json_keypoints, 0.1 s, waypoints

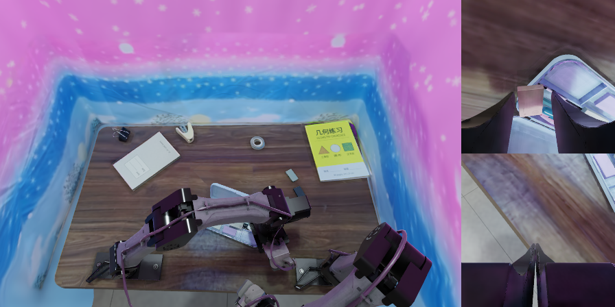R -64 -42 57, 58 68 -45, 77 -63 5, 0. L 116 -107 24, -20 -3 -98, -33 94 3, 39. Camera -90 -18 891, 49 2 -87, 3 -100 -1
{"right": {"points": [-133.7, -123.0, 110.7, -71.5, -35.3, 56.3, -56.0, -48.0, 57.3]}, "left": {"points": [139.6, -102.6, 141.7, 106.4, -78.6, 25.0, 125.9, -134.6, 23.1]}}

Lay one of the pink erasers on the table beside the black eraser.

{"right": {"points": [-133.0, -122.6, 110.9, -70.9, -35.1, 56.3, -55.5, -47.8, 57.2]}, "left": {"points": [138.3, -101.8, 142.7, 110.0, -91.1, 25.2, 121.4, -124.5, 24.7]}}
